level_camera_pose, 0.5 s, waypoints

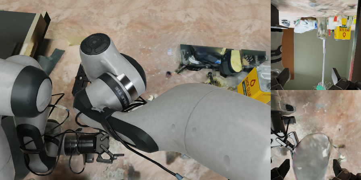R -89 735 293, 0 100 0, 15 0 99, 89. L -43 852 165, 100 0 3, -3 3 100, 89. Camera 1084, 0 91 42, 100 0 0
R478684323500600500515500599089 L489713291600500503497503600089

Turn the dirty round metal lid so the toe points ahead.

R478688327500600500513500599089 L489713291600500502498503600089
